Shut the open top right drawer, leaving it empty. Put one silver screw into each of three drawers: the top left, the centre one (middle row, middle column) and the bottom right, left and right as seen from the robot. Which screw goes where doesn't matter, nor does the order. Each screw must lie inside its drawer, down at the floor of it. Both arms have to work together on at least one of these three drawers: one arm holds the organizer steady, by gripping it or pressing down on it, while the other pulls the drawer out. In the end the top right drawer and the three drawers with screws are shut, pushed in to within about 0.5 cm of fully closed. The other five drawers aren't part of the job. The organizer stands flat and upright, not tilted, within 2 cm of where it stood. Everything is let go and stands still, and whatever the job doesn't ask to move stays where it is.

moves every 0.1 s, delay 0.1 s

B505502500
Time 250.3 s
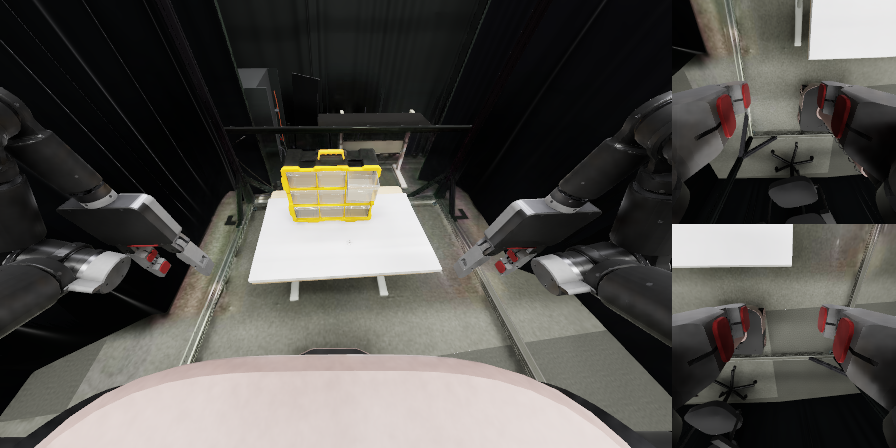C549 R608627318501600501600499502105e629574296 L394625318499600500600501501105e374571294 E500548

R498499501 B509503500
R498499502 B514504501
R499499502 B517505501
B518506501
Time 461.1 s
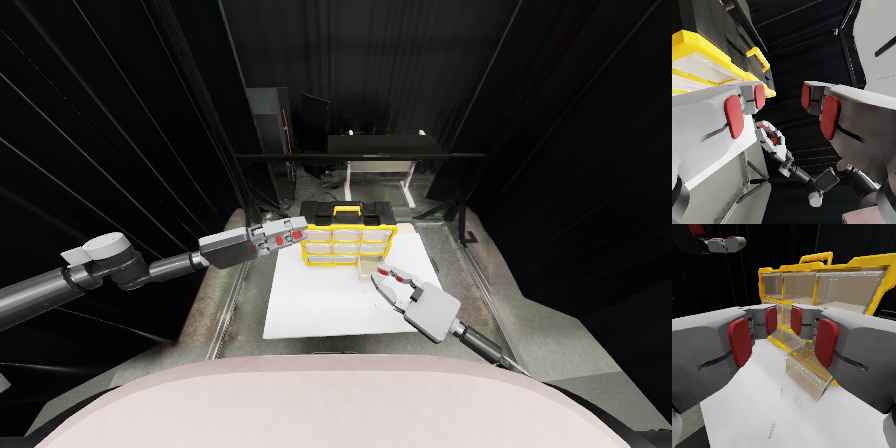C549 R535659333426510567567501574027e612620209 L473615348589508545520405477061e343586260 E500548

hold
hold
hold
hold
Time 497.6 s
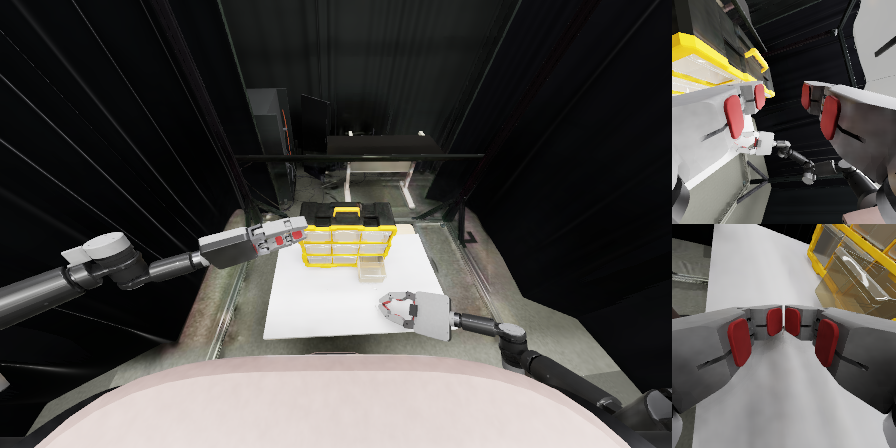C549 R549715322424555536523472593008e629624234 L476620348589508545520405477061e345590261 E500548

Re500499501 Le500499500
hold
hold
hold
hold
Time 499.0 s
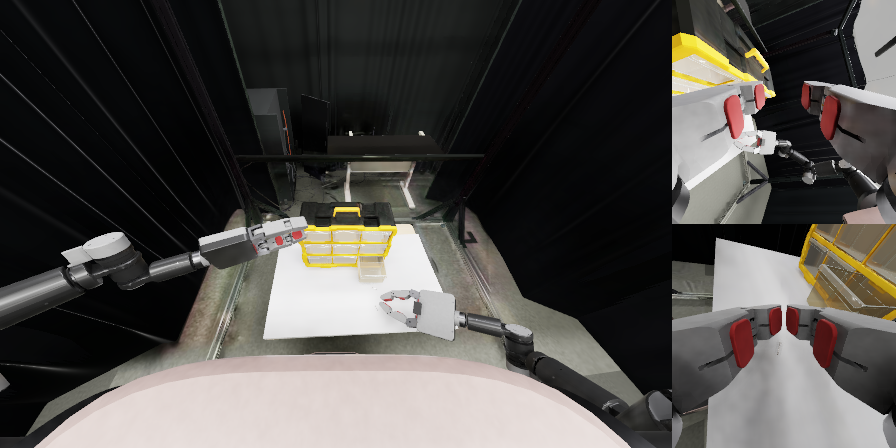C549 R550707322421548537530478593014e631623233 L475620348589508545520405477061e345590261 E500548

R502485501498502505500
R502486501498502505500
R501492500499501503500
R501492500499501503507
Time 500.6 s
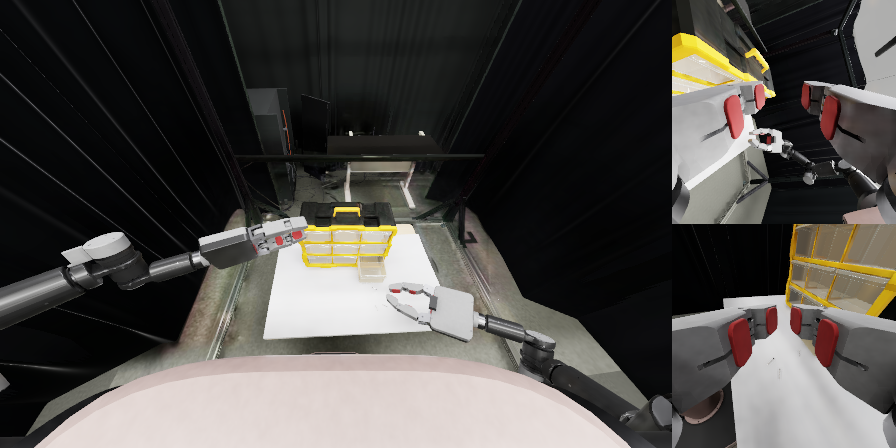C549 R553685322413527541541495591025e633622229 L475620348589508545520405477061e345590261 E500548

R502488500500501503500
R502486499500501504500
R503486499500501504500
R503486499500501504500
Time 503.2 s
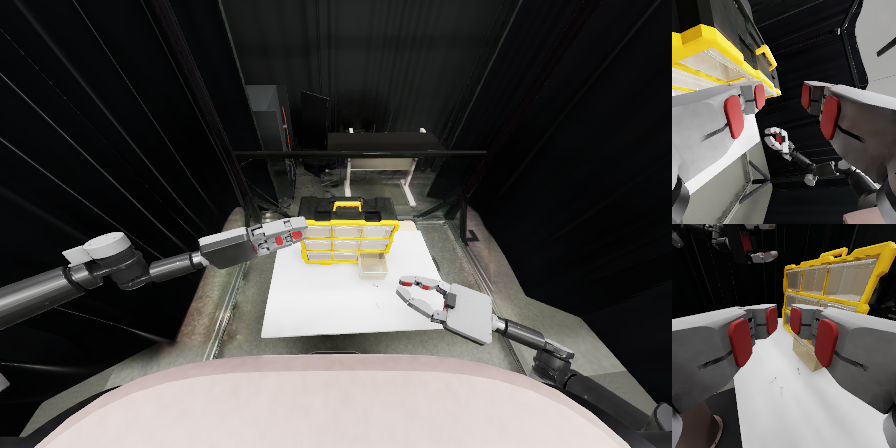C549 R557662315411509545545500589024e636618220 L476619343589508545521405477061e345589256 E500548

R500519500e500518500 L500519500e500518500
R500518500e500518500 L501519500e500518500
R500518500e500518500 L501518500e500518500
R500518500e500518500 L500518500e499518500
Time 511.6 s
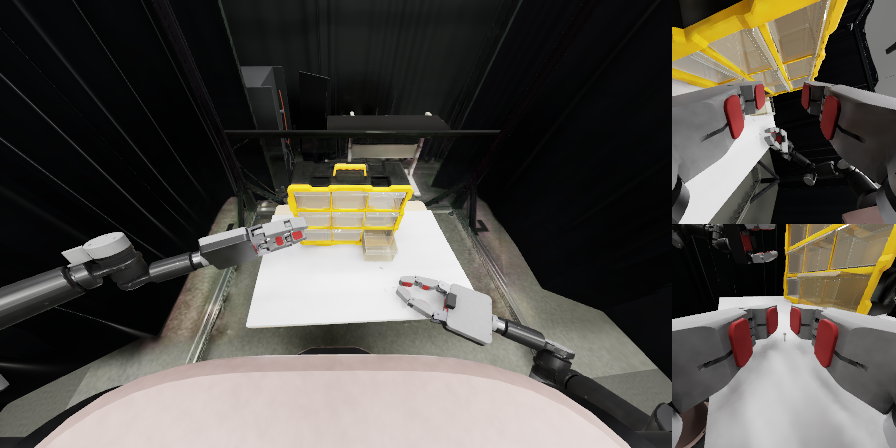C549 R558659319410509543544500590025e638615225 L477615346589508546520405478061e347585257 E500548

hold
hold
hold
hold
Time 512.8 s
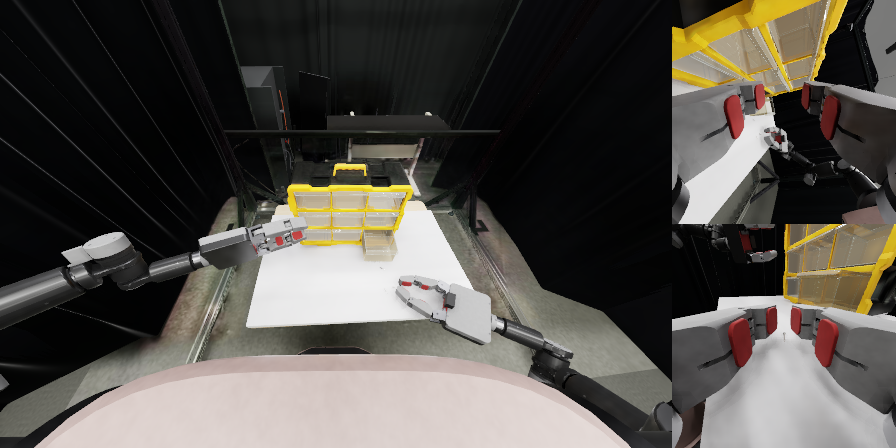C549 R557659319410509544544500590025e638615225 L477615346589508546520405478061e347585257 E500548

R497503502499500501500
R498502501
R498502501
R498503502
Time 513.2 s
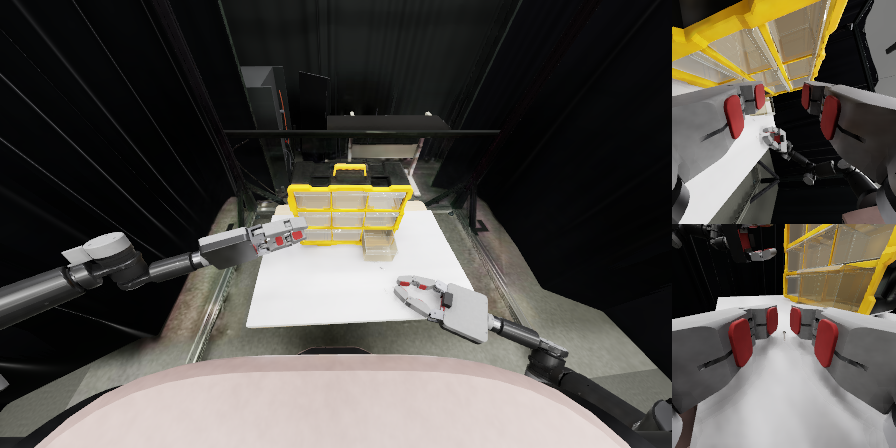C549 R556660320410509543544501590024e637615227 L477615346589508546520405478061e347585257 E500548

R498502502
R499502501
R499502501
R498502501
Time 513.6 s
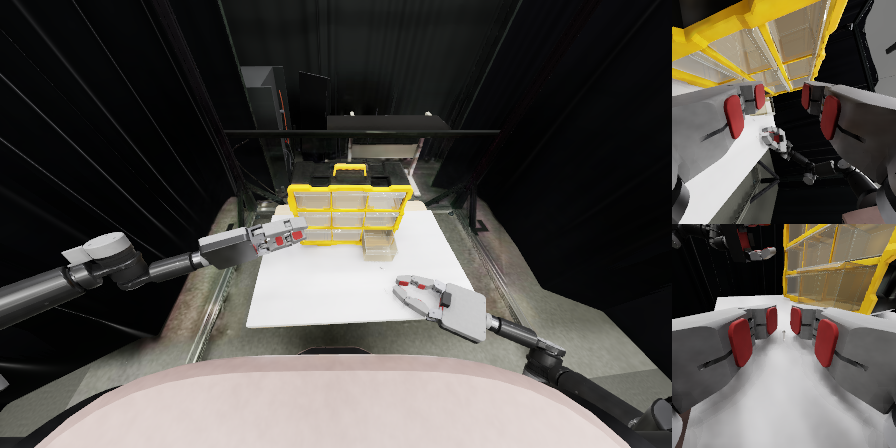C549 R556661321410509543544502590025e636616227 L477615346589508546520405478061e347585257 E500548

R498502501
R499503501
R499502501
R499502501
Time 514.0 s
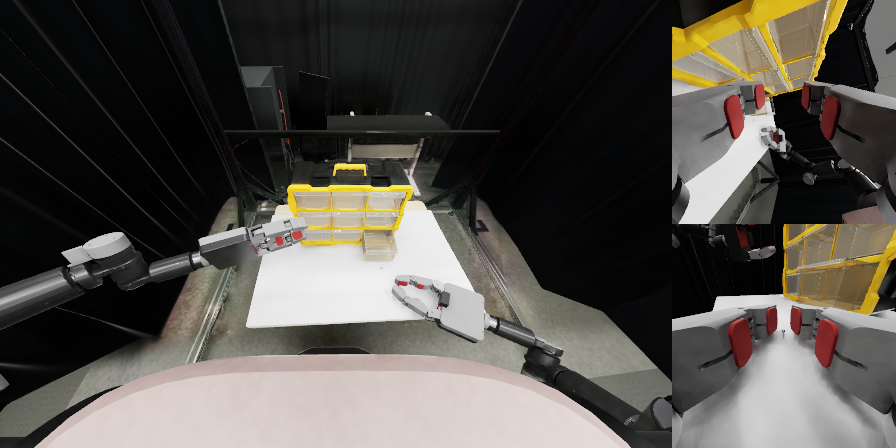C549 R555662321410509544544502590024e636616228 L477615346589508546520405478061e347585257 E500548

R499503500
R500503500
R500503501
R500503501
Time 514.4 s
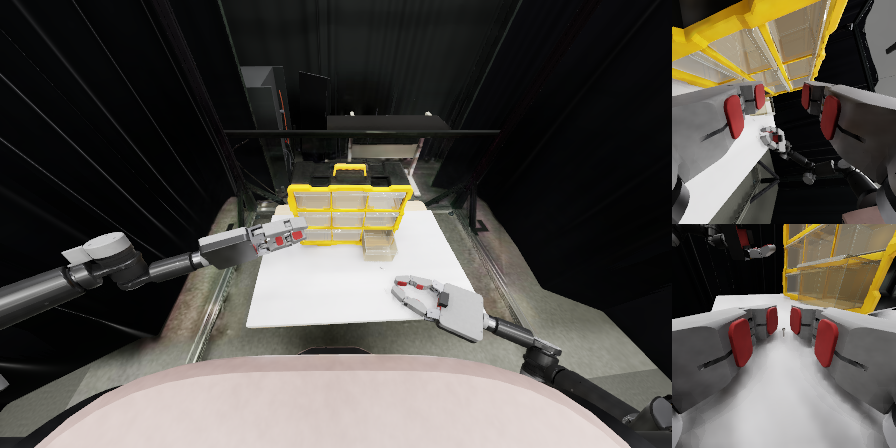C549 R555663321410509543544502590025e636616228 L477615346589508546520405478061e347585257 E500548

hold
hold
hold
hold
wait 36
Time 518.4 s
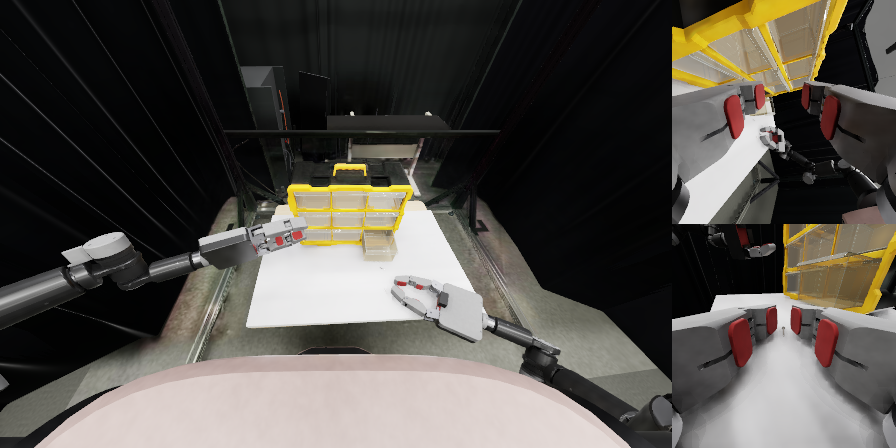C549 R555663321410509543544502590024e636616229 L477615346588508546520405478061e347585257 E500548

hold
hold
hold
hold
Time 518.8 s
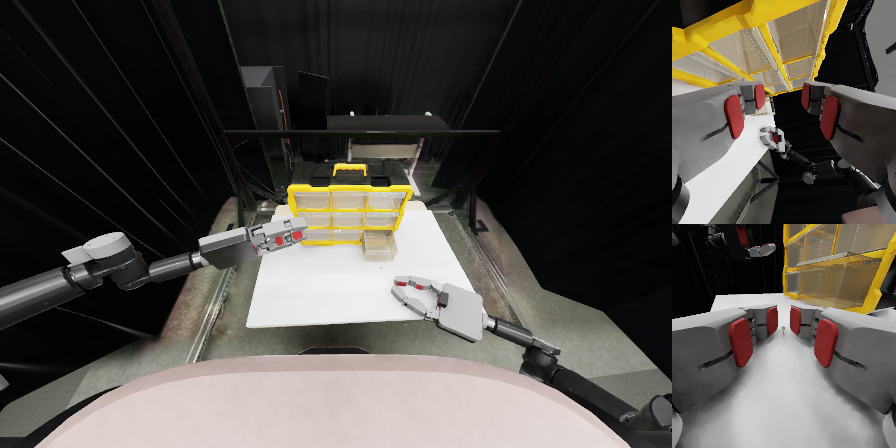C549 R555663321410509543544502590024e636616229 L477615346588508546520405478061e347585257 E500548

hold
hold
hold
hold
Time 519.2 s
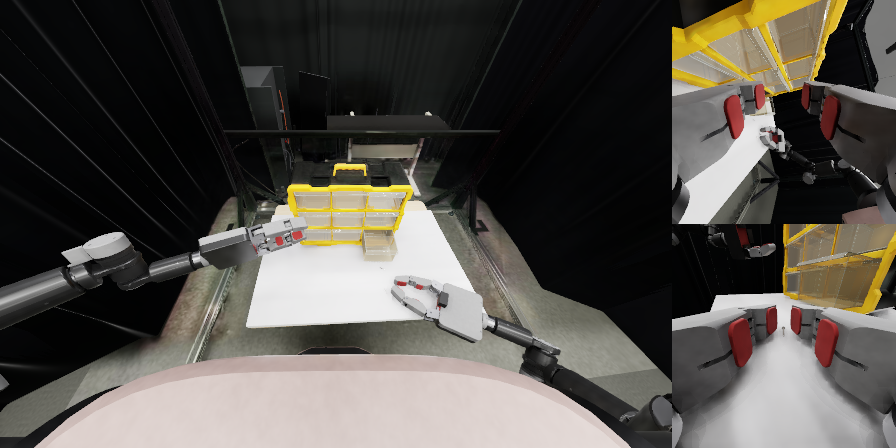C549 R555663321410509543544502590024e636617229 L477615346588508546520405478061e347585257 E500548

R499501499
R499503499
R500503500
R500503500
R500503500
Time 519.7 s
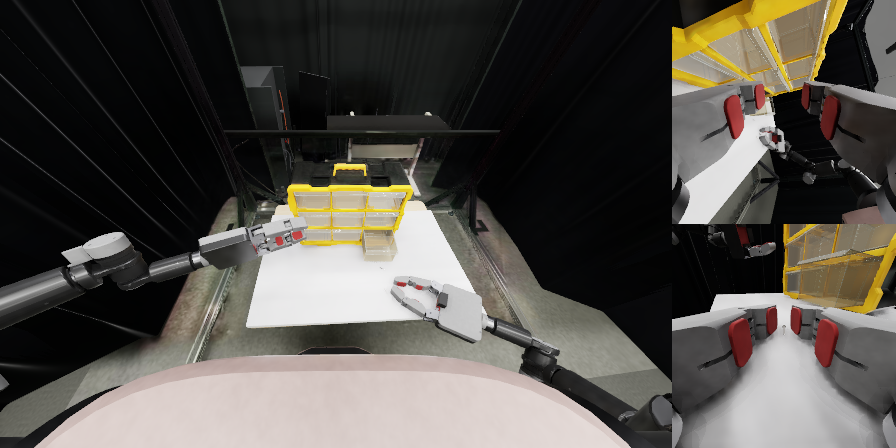C549 R555664321410509543544502590025e635617229 L477615346588508546520405478061e347585257 E500548

R500502500
R499502500
R499503500
R500503500
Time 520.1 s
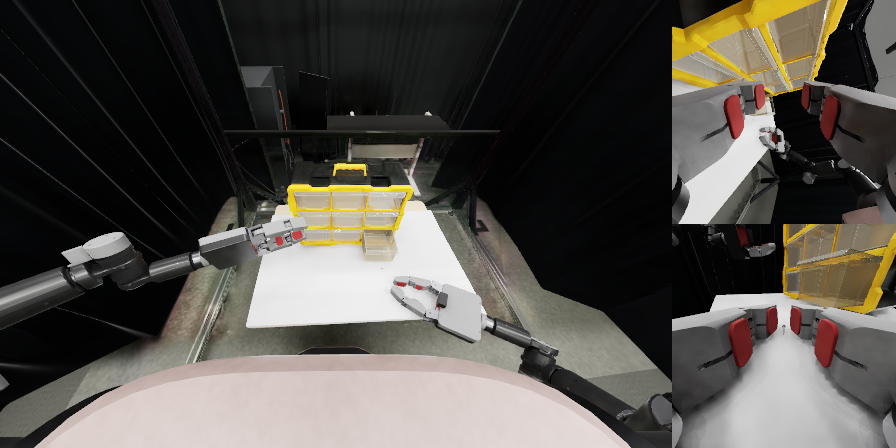C549 R555664321410508544544502590024e635617230 L477615346589508546520405478061e347585257 E500548

hold
hold
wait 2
R500501500500500500490
R500501500500500500490
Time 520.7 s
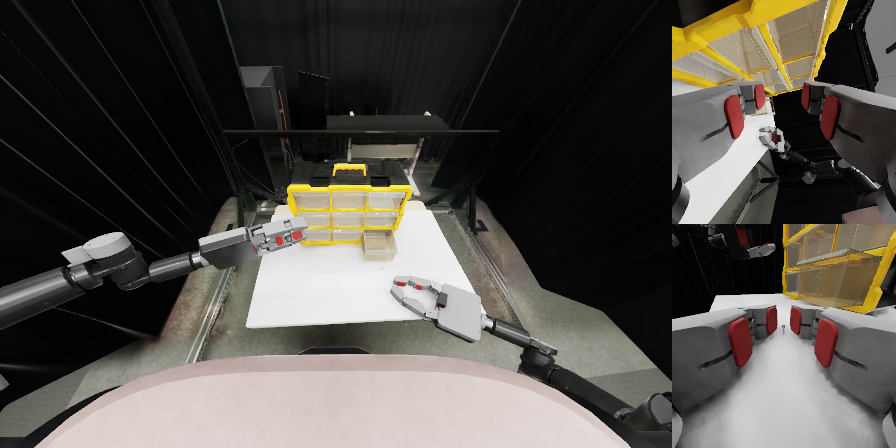C549 R554664321410508543544502590019e635617230 L477615346588508546520405478061e347585257 E500548

hold
hold
hold
hold
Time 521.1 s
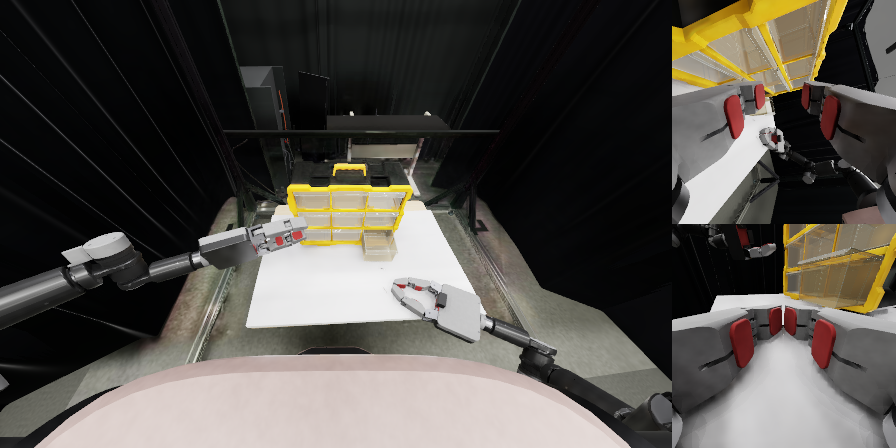C549 R554664321410508543544502590014e635617230 L477615346588508546520405478061e347585257 E500548

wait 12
R500500500
R500498500
R500498500
R500498500
R500497500
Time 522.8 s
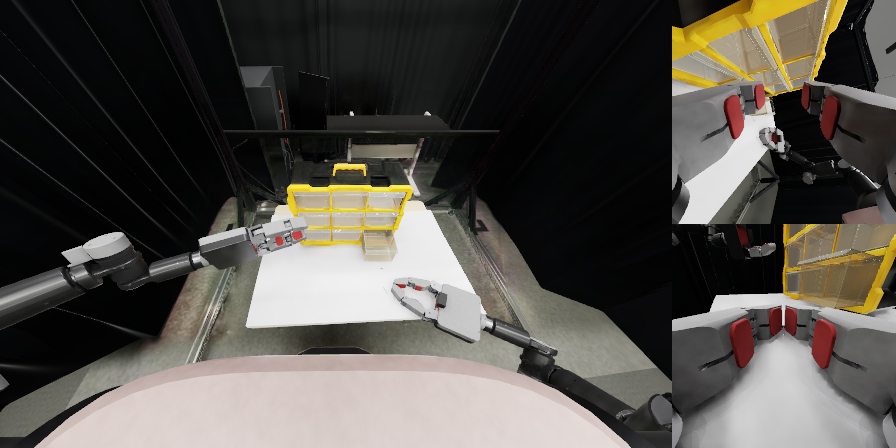C549 R554664321410508544544502590014e635617230 L477615346588508546520405478061e347585257 E500548

R500496499
R500496499
R500496500
R500498500
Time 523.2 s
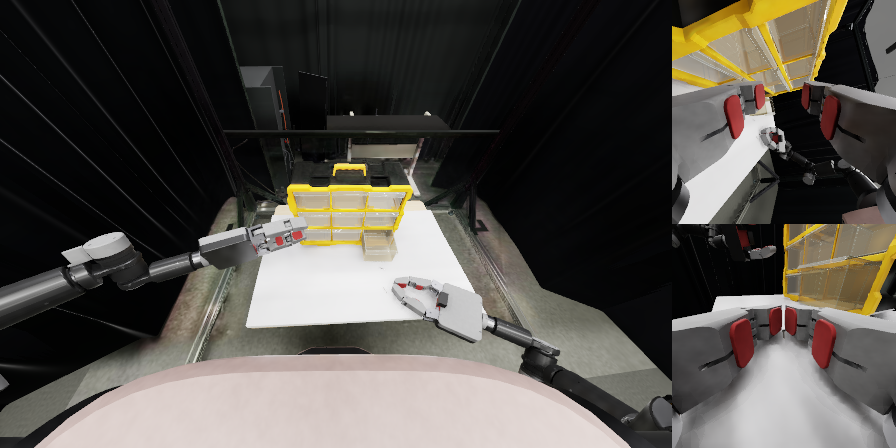C549 R554662321410508544544502590014e635617228 L477615346588508546520405478061e347585257 E500548

hold
hold
hold
R500500500500500500507
R500500500500500500507
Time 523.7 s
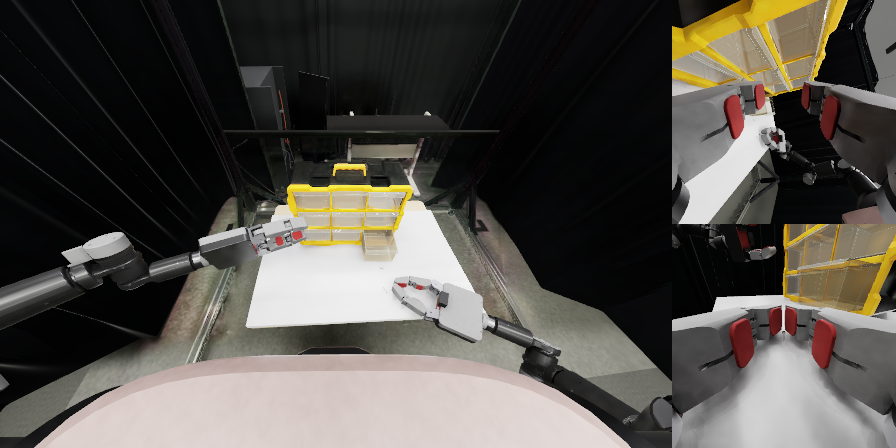C549 R554662321410508544544502590016e636616228 L477615346588508546520405478061e347585257 E500548

hold
hold
hold
hold
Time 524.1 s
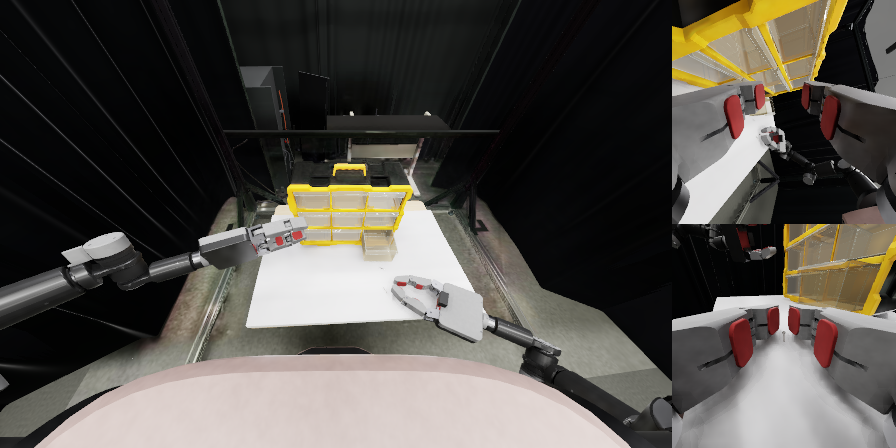C549 R554662321410508544544502590020e636616228 L477615346588508546520405478061e347585257 E500548

hold
hold
hold
hold
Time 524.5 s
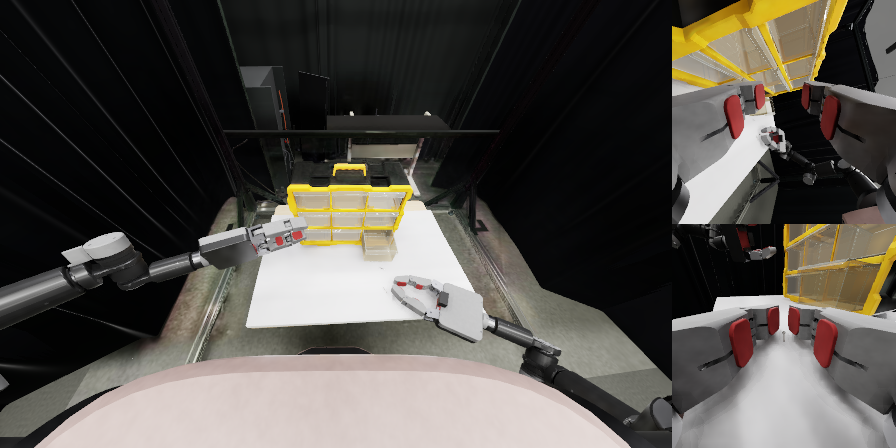C549 R554662321410508544544502590020e636616228 L477615346588508546520405478061e347585257 E500548

R500502501
R500503501
R500503500
R500503500
R500503500
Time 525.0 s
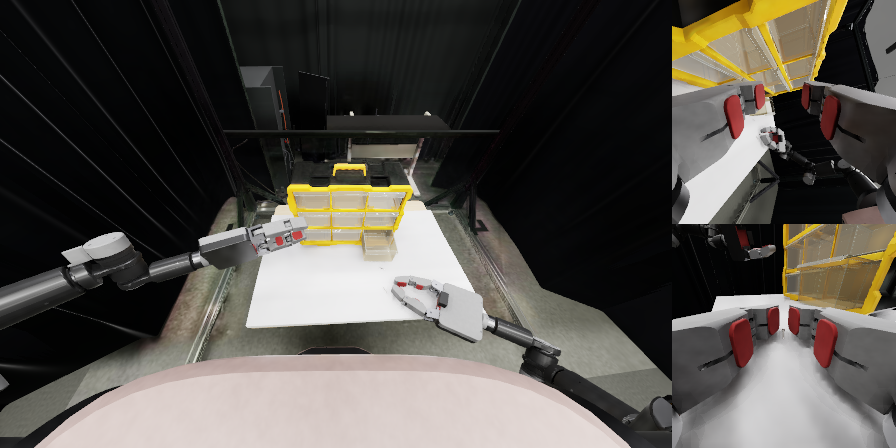C549 R555663321410509544544502590020e636616228 L477615346588508546520405478061e347585257 E500548

R500502500
R500503500
R500503500
R500503500
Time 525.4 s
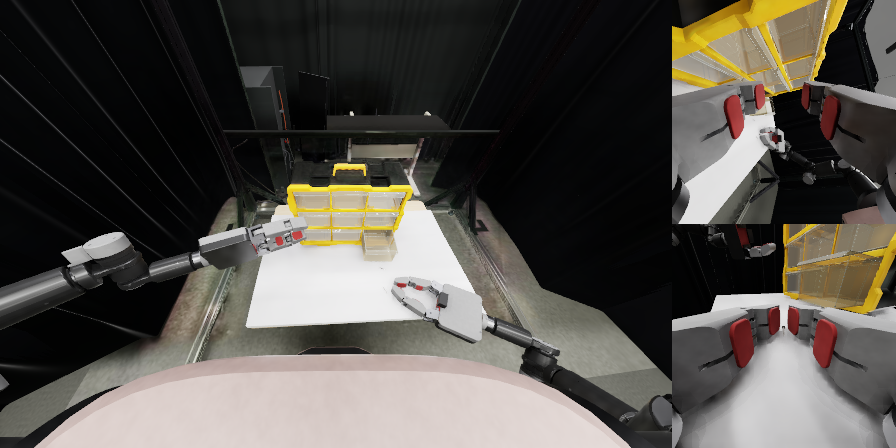C549 R555664321410509543544502590020e635617229 L477615346588508546520405478061e347585257 E500548

R500502500
R500502500
R500503500
R500503501
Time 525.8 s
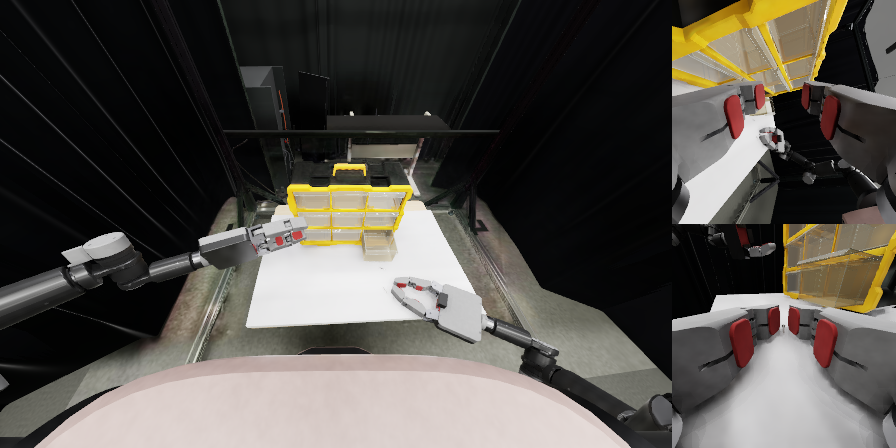C549 R555664321410508544544502590020e635617230 L477615346588508546520405478061e347585257 E500548

R500502501
R500502500
hold
hold
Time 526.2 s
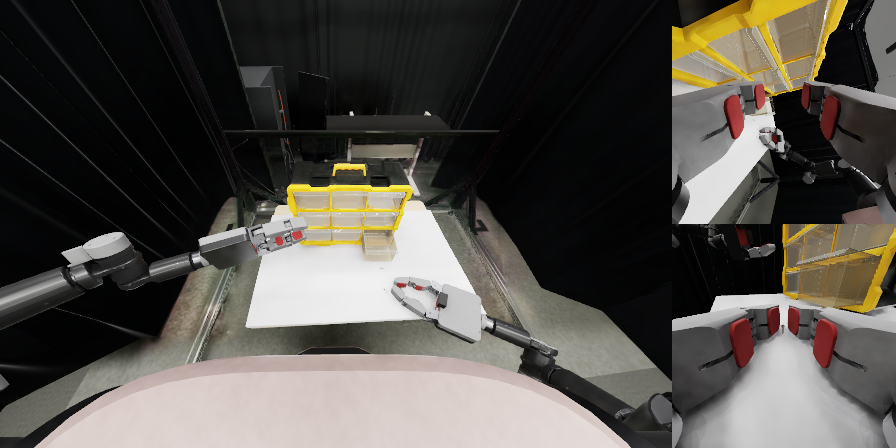C549 R555664321410508544544503590020e635617230 L477615346588508546520405478061e347585257 E500548

hold
R499501500501500500490
R499501500501500499490
hold
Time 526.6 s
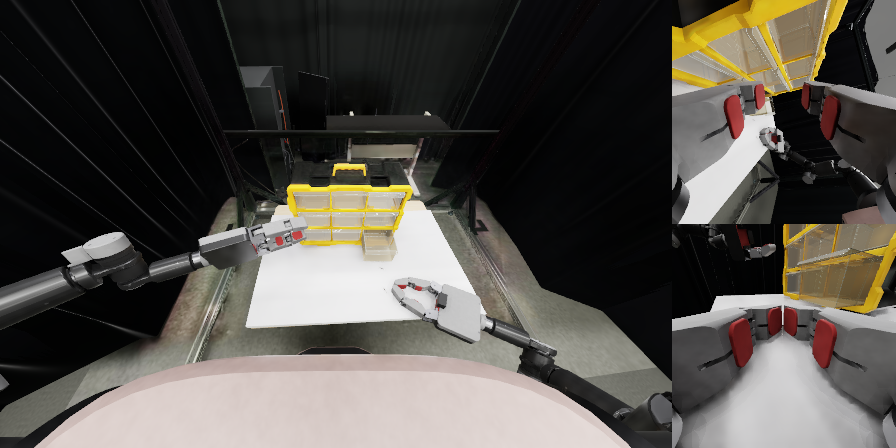C549 R554664321410508543544502590009e635617230 L477615346588508546520405478061e347585257 E500548

hold
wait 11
R500500500
R500498500
R500497500
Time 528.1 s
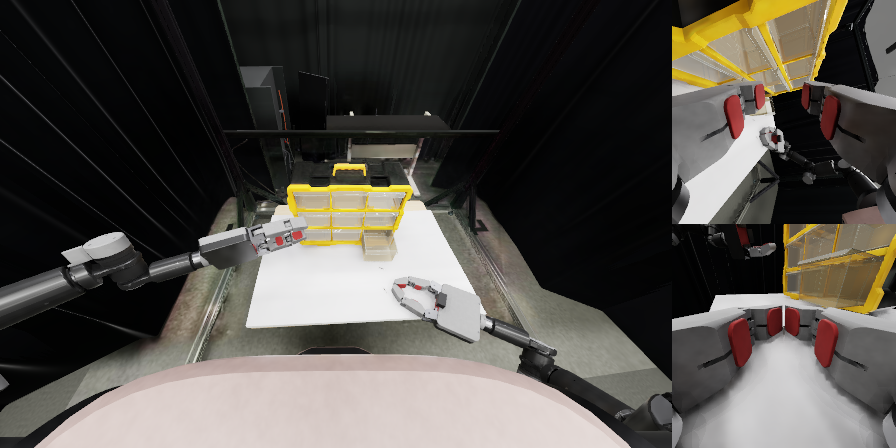C549 R554664321410508544544501590009e635617230 L477615346588508546520405478061e347585257 E500548

R500498500
R500497500
R500497500
R500497500
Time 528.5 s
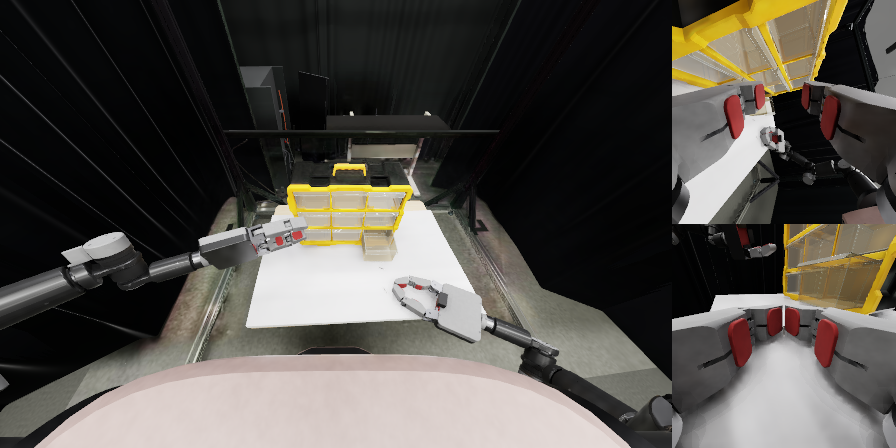C549 R554663321410508544544501590009e635617229 L477615346588508546520405478061e347585257 E500548

R500496500
R500498500
hold
hold
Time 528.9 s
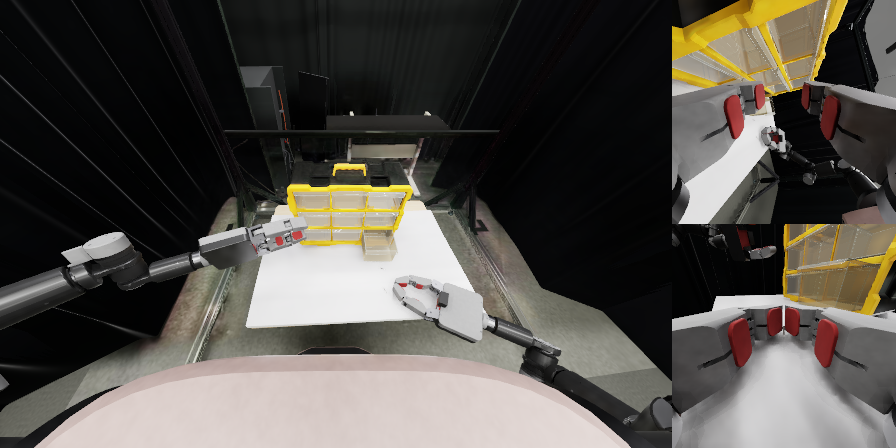C549 R554662321410508544544501590009e636616228 L477615346588508546520405478061e347585257 E500548

hold
R500493500e499494500 L500494500e500493500
R499486500e499487500 L500487500e500486500
R499482500e500482500 L500482500e500481500
R500483500e500483500 L500482500e500482500
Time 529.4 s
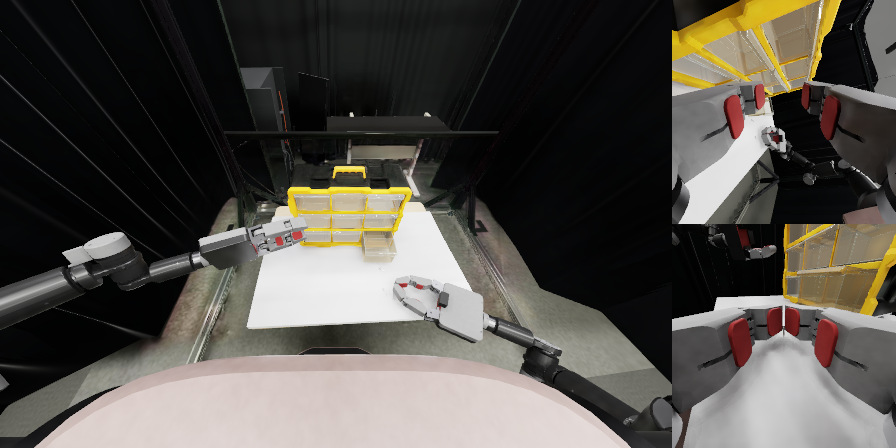C548 R558661319411509546546501589009e637615223 L481613345589508544520405477061e349584259 E500548

R500490500e500490500 L500490500e500490500
R500496500e500496500 L500496500e500497500
Re500499500 Le500499499
Re500500500 Le500499500
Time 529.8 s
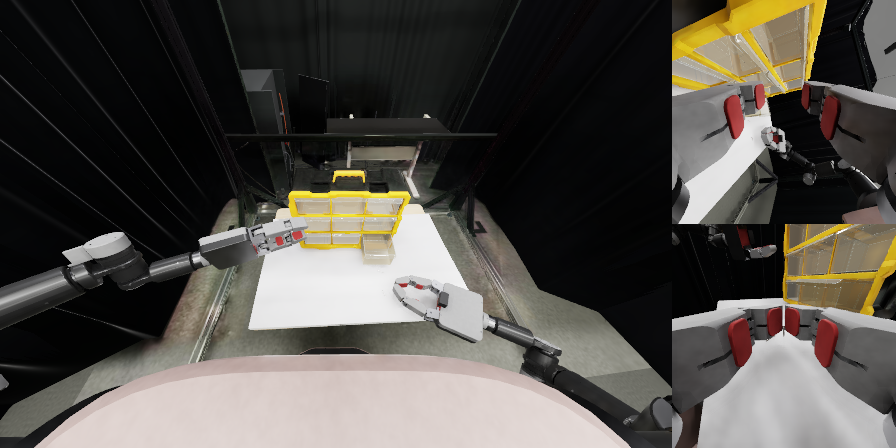C548 R551657318411509545546501589009e630611223 L474609345589508544520405477061e343579259 E500548

Re500500500 Le500499500
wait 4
R499501500
R499502501
R499504501499501500500
R499506501
R499505500499501499500
R499502500
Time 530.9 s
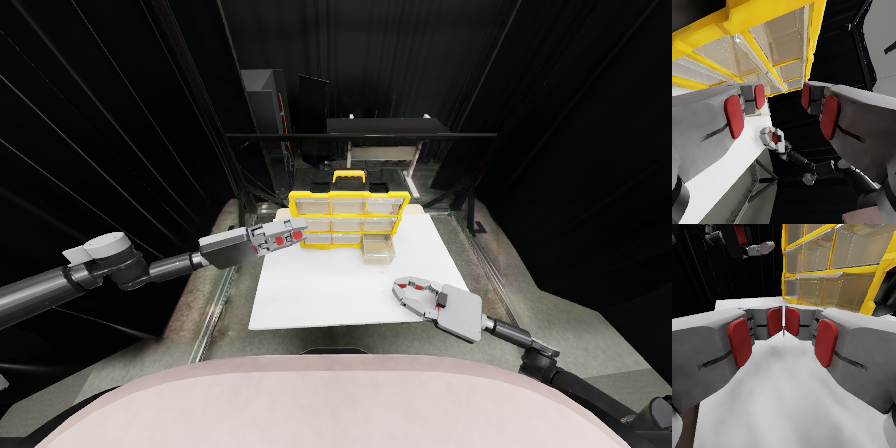C548 R551659319412510546547502588009e629611223 L474609345589508544520405477061e343579259 E500548

R499502500
R499503501
R499504500499501499500
R499503500
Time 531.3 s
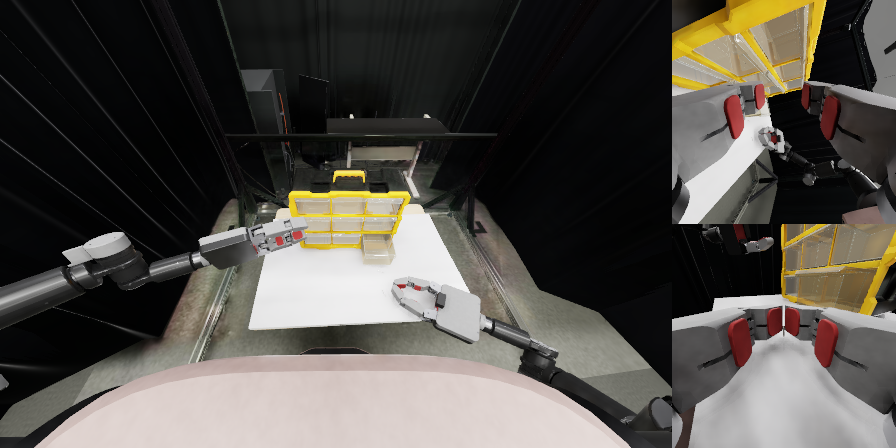C548 R551660319412511547547502588009e629612223 L474609345589508544520405477061e342579259 E500548

R499502500
R499503500
R499502500
R499501500499500499500
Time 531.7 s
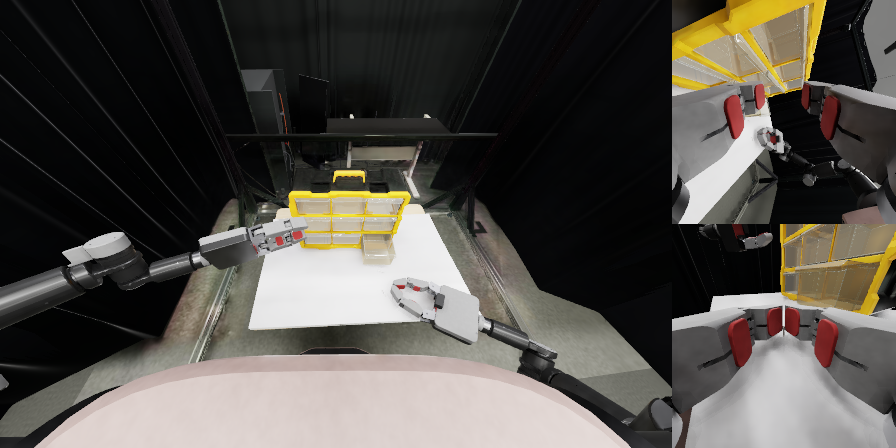C548 R550662319413512547548503588009e629612223 L474609345589508544520405477061e342579259 E500548

R500502500
R500502500
R499502500
R499501500500501500500
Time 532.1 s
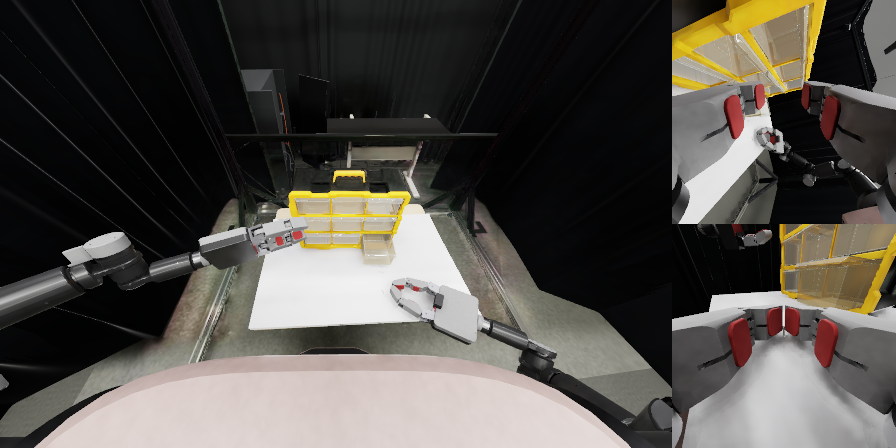C548 R550663319413513547548503588009e628612222 L474609345589508544520405477061e342579259 E500548

R500501500
R500502500
R499502500500500499500
R499501500
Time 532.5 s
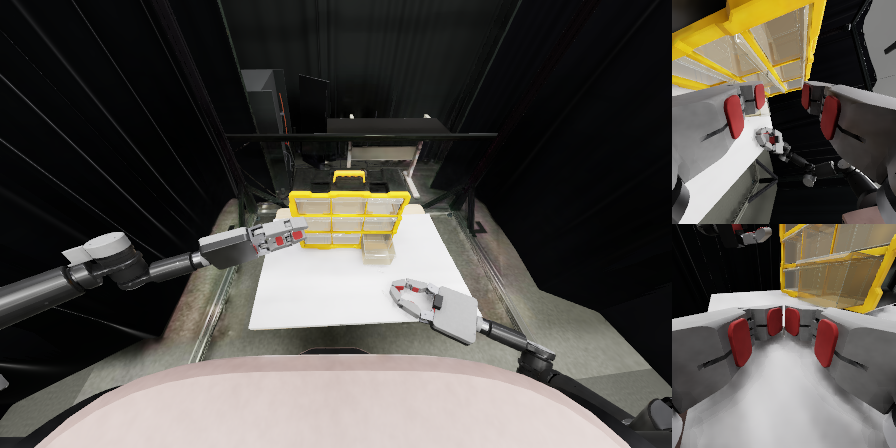C548 R550664319413513548549503587009e628612222 L474609345589508544520405477061e343579259 E500548

R500501500
R500501500499501500500
hold
hold
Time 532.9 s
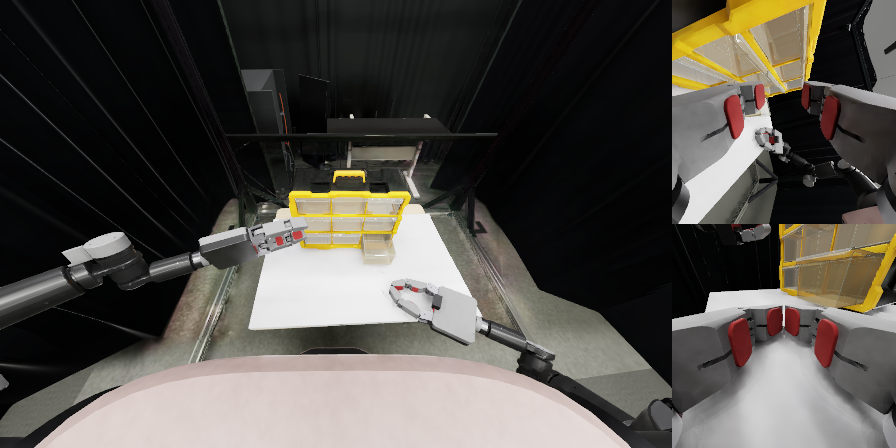C548 R550664319414514548549503587009e628612222 L474609345589508544520405477061e343579259 E500548

hold
hold
R500493500e501492501 L500493500e500492500
R500486500e501485501 L500486500e500485500
R500482500e500482501 L500482501e500481500
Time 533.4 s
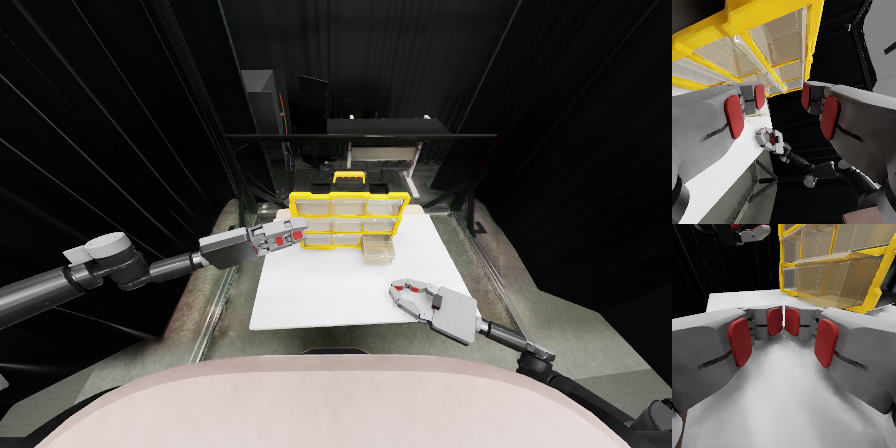C548 R550663319414514549549503587009e628611221 L474609345589508544520405477061e343578259 E500548

R500482500e500482501 L500481500e500481500
R500482500e500482500 L500481500e499481500
R500487500e500488500 L500488500e500488500
R500494500e500495500 L500495500e500495500
